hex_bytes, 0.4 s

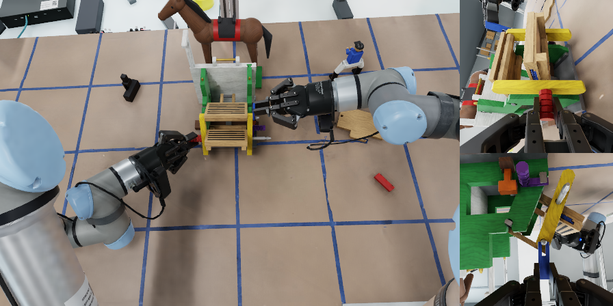R 38 604 382, -97 25 1, -2 -5 -100, 15. L -137 701 351, 72 30 62, -1 90 -43, 20. Camera 791, -5 91 40, 100 5 0

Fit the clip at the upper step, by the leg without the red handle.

8008027F48058037E7FF3800800800800800800FFF
